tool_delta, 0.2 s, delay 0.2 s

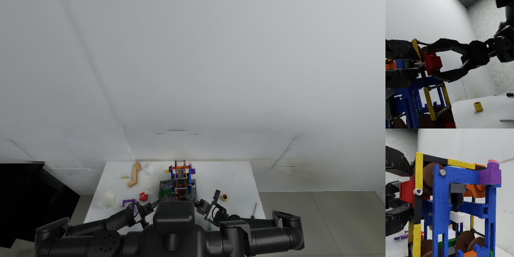R -52 994 359, -89 0 46, 0 100 1, 60. L -115 998 357, 86 -15 49, -2 94 34, 15. Camera 1232, 2 74 67, 100 -2 0

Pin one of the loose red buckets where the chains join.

R500500500500500500460 L505500509500500500485
